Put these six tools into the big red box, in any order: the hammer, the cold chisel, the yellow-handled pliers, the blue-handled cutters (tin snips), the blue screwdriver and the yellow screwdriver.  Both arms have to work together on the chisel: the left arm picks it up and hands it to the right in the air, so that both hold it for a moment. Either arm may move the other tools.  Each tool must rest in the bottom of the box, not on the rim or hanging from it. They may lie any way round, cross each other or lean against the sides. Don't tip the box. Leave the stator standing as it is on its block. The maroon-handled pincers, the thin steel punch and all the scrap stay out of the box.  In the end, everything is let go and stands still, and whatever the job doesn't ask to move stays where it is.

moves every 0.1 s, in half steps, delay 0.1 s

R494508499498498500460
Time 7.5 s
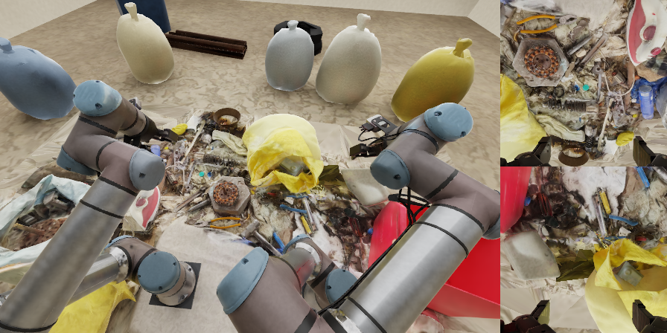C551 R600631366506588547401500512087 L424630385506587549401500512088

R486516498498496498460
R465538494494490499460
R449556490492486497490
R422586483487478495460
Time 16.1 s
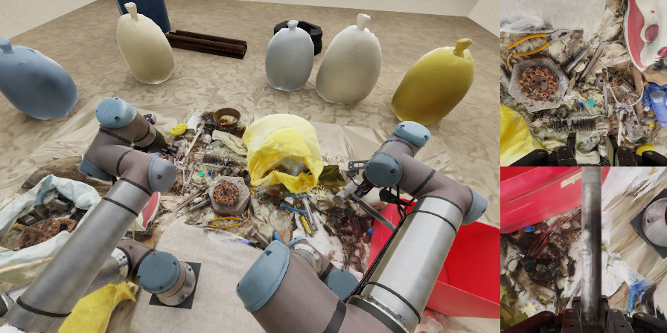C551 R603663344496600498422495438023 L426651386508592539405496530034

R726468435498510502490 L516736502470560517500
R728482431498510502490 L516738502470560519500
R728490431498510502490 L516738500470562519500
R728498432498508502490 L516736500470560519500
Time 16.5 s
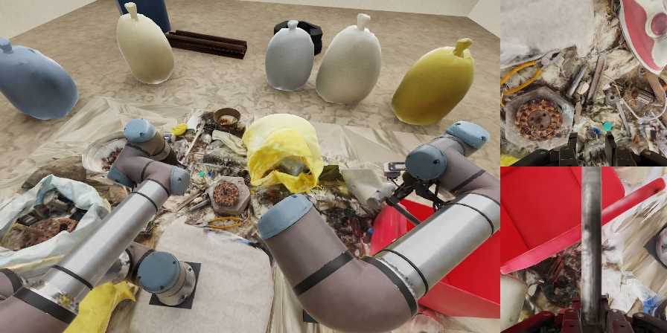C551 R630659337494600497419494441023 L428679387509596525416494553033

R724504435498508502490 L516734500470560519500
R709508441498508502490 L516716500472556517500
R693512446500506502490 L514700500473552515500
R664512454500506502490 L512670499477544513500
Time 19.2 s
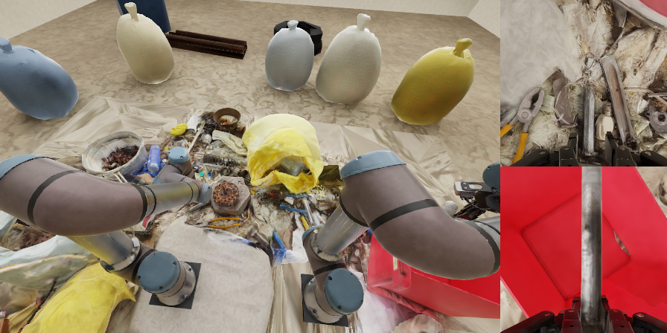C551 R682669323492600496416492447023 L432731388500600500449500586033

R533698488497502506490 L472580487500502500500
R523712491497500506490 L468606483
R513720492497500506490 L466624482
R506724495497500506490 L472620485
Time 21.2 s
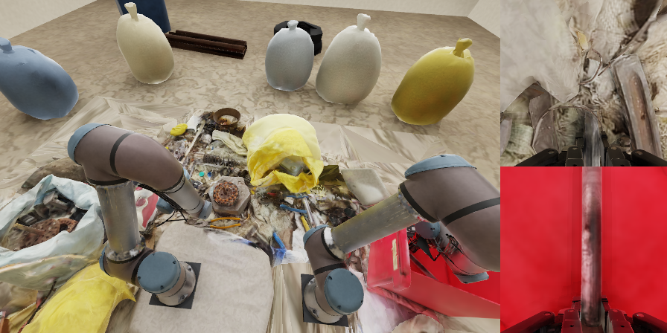C551 R687749321488599494416487448030 L426760385500600500450500587020

R494506501
R494504501
R494502499
R496502498
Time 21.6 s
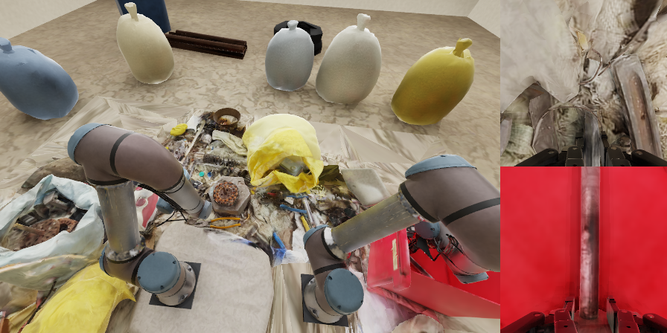C551 R687749321487599494416486448038 L426760385500600500450500587020

hold
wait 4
R502486500 L500492500
R502474500 L500482500
R502442500 L498464500
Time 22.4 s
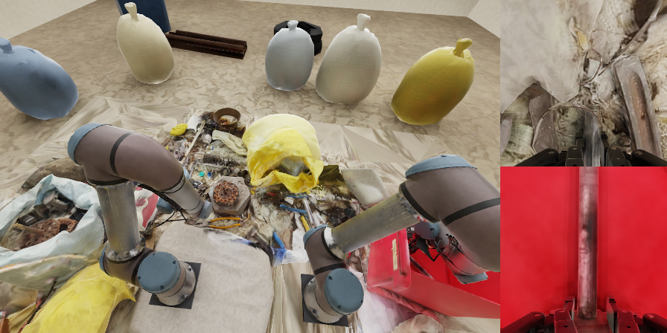C551 R686750321487599494416486448038 L426760385500600500450500587020

R502412502 L496446500
R504366502 L494416499
R502332502 L492392497
R502300502498504504500 L491358495
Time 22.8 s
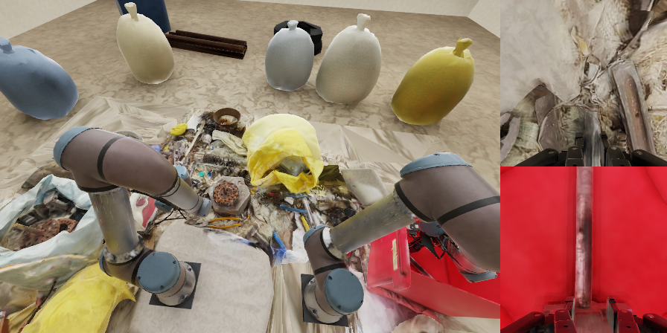C551 R686740321486599494416485448038 L426754384500600500450500587020

R500280500497510510500 L493332493
R498268500496516517500 L505314487
R496260500494520521500 L518302484
R492258503494522523500 L544302477498496496490
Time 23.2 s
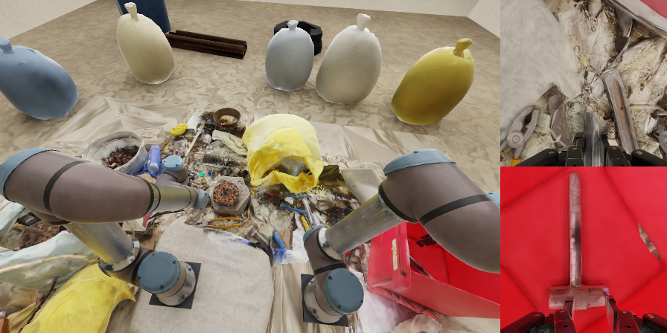C551 R687716321482598494415482451038 L425736384500600500450500587020

R488256503494522523500 L565304473495492492490
R471258507494524523500 L597320465488482483490
R455260513495524525500 L620332461481472474490
R414286526493528527500 L644354456476464466490
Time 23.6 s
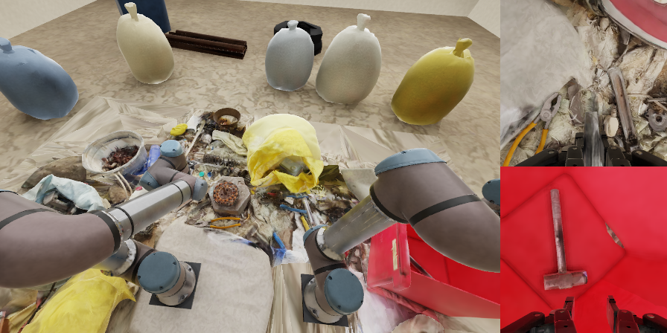C551 R686687321472596494413472460038 L433713381503600498447504585020

R377310536493532531500 L664372454474460463490
R339356550493532531500 L678392452474458463490
R309392559493530531500 L688406453474458463490
R292426567493528529510 L694418452474460463490
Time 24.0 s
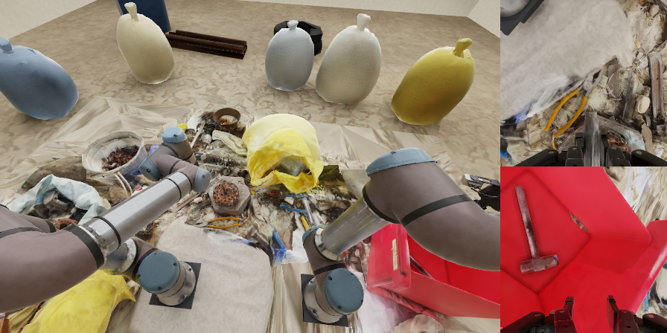C551 R673664325460591495413460471038 L451698376518598489436520574020

R281446573493526527510 L698424452474460463490
R275464575495524527510 L700426454474460463490
R273472577495524525510 L700426454474460463490
R273478579495524525506 L702426453474460465490
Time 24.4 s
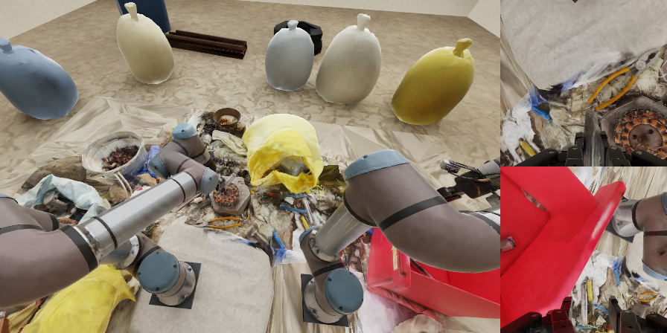C551 R647657334449586498415450482045 L475689370535592484429538559020

R272482582495524525500 L702428451474460465490
R272484582495524525500 L700428452474462465490
R272484582495524525500 L700430450474462463490
R272484582495524525500 L692432453474464465490
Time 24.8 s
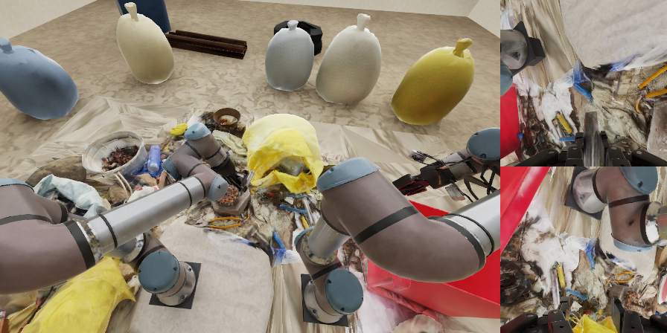C551 R620655344440580502420441492048 L499680365552584482427554542020

R274484581495524525500 L686436453476464464490
R276486581495524525500 L668442457476468468490
R279486579495524525500 L653446461479470472490
R295486573494522523500 L627454466481476476490
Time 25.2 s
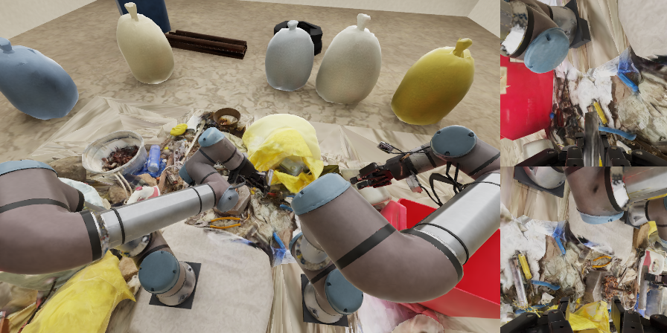C551 R593653354433574507426433501048 L522673360566574483431568526020

R310488567494520523500 L608460472486480479490
R339488556496516519500 L580470479488484485490
R362490547496514517500 L561478485493488489490
R395492536497510512500 L539486490495492492490
